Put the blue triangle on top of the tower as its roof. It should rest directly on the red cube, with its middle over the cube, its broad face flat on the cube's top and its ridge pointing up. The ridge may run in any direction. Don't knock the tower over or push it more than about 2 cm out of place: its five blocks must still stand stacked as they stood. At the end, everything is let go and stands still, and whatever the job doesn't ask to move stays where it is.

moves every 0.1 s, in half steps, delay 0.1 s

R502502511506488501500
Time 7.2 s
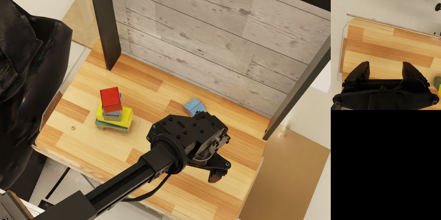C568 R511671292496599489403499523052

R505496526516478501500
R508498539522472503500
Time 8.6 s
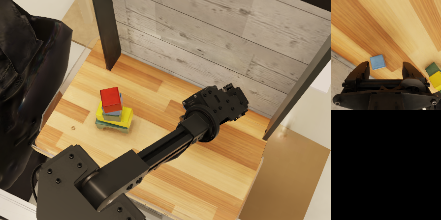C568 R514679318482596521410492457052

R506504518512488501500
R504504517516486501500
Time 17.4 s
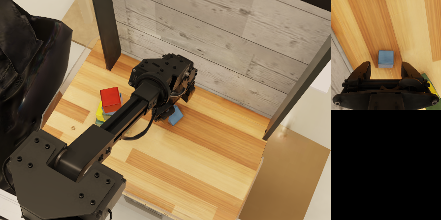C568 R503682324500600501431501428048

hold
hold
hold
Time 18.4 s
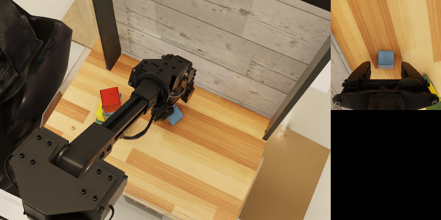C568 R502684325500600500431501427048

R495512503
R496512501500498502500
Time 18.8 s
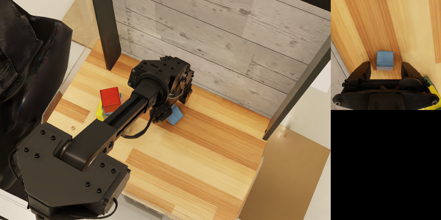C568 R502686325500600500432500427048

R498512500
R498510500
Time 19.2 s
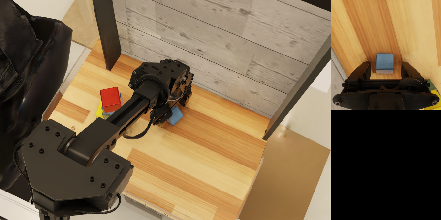C568 R502688325500600500432500427048

R498514500
R500514500
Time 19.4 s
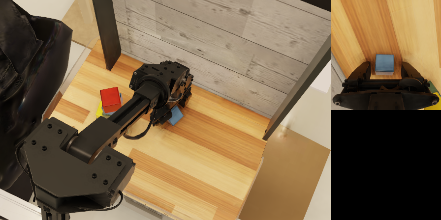C568 R502690325500600500432500427048

R498512500
R498506500500500502471
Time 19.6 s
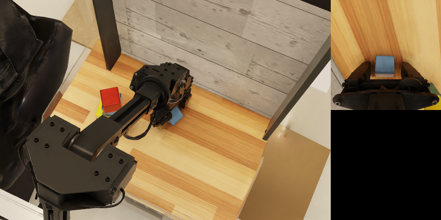C568 R502691325500600499432500427048

R498502502500500502471
R500500502500500500483
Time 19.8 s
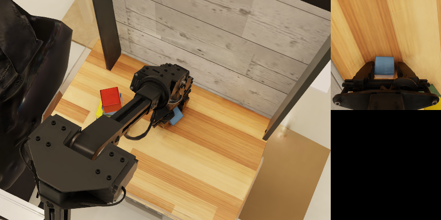C568 R502692325500600499432499427033

R500500500500500500490
R500500500500500502490
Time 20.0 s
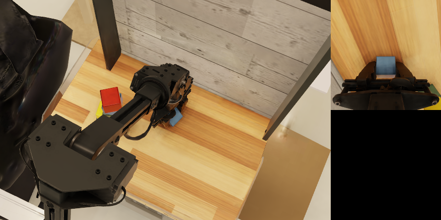C568 R502692325500600499432499427029

R500500502500500500490
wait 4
R500486502
R502472500
R502446500
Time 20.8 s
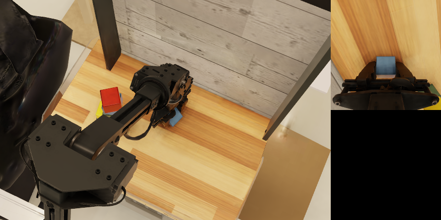C568 R501692324499600498432498427029

R502424500
R499396506507500497490
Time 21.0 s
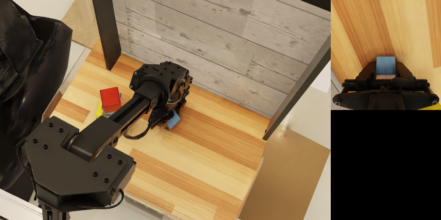C568 R501688323497600495432494427029

R493380505507500497490
R484378499
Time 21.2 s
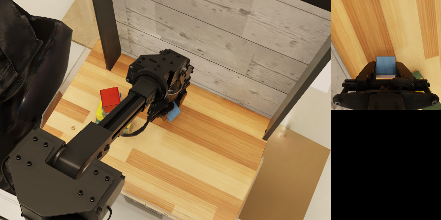C568 R500678323497600495432495427029

R474380496505500497490
R459386493
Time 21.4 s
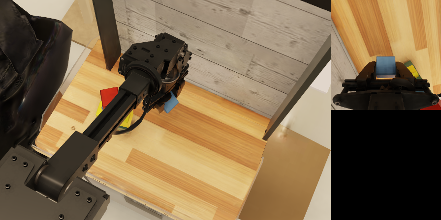C568 R498667323497600495432495427029

R449392489507500497490
R444422486507498497490
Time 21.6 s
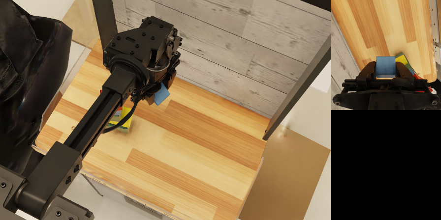C568 R494657322497600495432494427029

R448450487505498497490
R456468486
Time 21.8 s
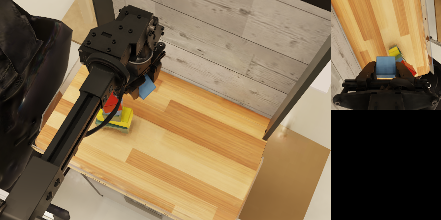C568 R489650322498600498432497426029

R471480492
R479498491
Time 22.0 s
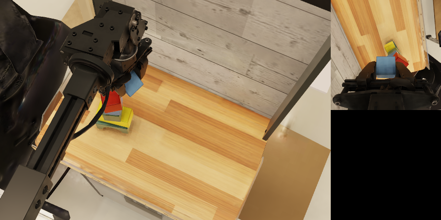C568 R485647321499600499433498426029

R480510488
R482510490
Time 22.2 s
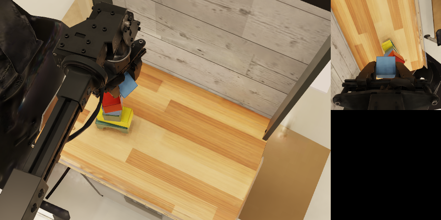C568 R482648320498600497433497426029

R487506493
R491504494
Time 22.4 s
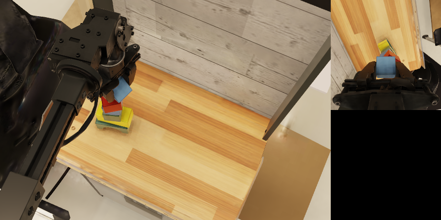C568 R480649319498600497433496426029

R495500497
R497502497
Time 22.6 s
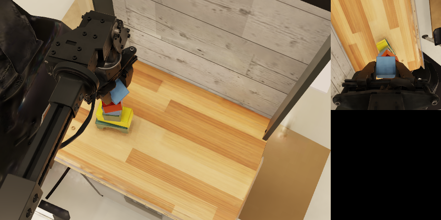C568 R480650319498600497433496426029

R497508497
R495510495
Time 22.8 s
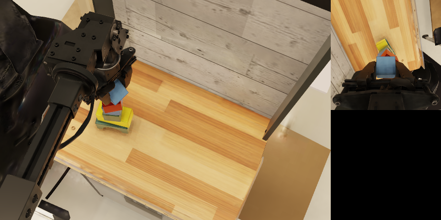C568 R479651319498600497433497426029

R497504495
hold
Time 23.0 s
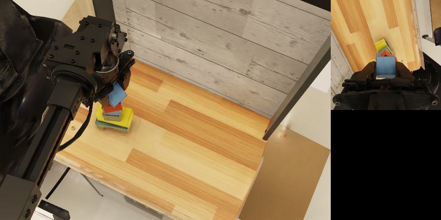C568 R479652319498600497433496426029

R500494500
R500494498
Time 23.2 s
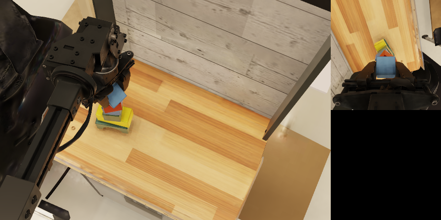C568 R478652319498600497433496426029

hold
hold
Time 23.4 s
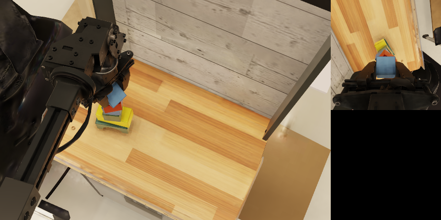C568 R478652319499600497433497426029

hold
hold
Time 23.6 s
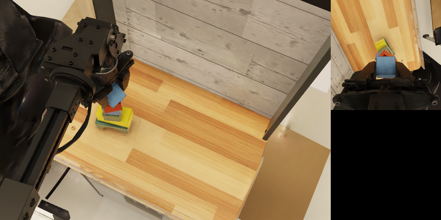C568 R478651319499600498433497426029

R500504500
R500510500
R498512500
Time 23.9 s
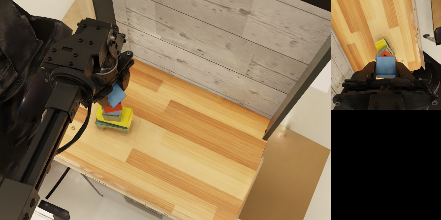C568 R478652319499600498433498426029

R498512500
R498512500
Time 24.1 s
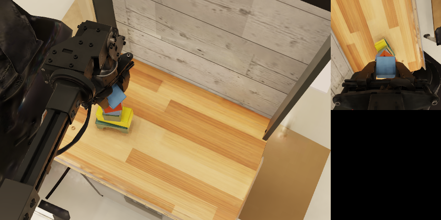C568 R478653319499600498433498426029

R498514500
R498512500
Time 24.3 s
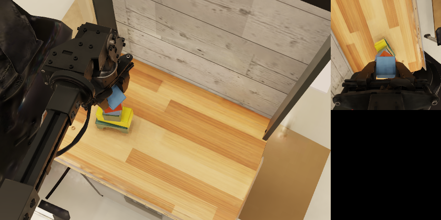C568 R478654319499600499433498426029

R498512500
R500510500
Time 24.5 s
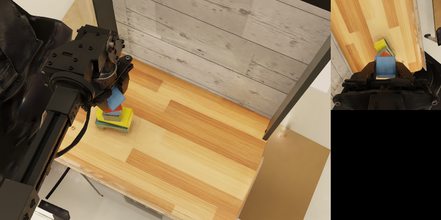C568 R478655319499600499433499426029

R500508500
R500506500
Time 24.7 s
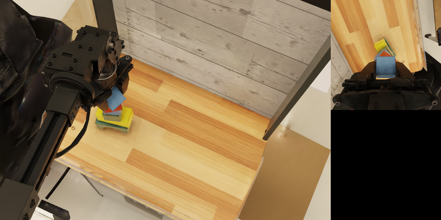C568 R478655319499600499433499426029

R500506498
R500506498
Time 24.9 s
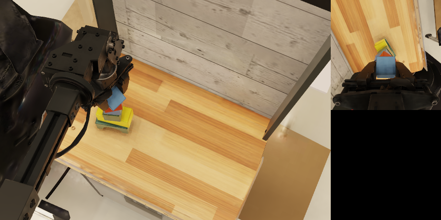C568 R478655319499600500433499426029

R498504500
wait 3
R500502498500500500514
R500502500500500500513
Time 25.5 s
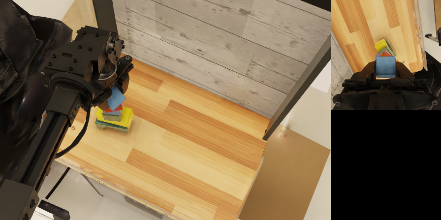C568 R478655319499600500433499426031

R500500500500500500509
hold
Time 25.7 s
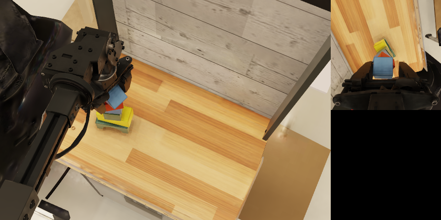C568 R478655319499600500433499426040

hold
hold
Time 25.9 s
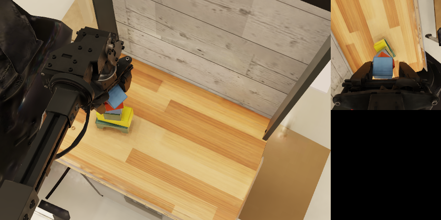C568 R478655319499600500433499426041

R500482500500500500510
R500468500500500500510
R500448498500500500506
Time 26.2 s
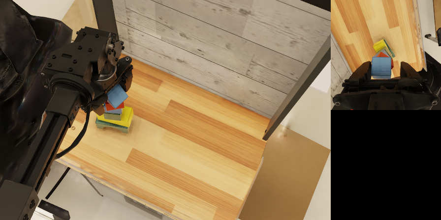C568 R478655318499600498433498426047

R500434500
R500440498
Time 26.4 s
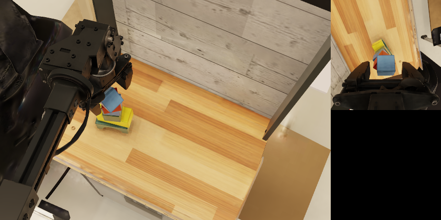C568 R477651318498600496433496426050

R501448494
R501470496
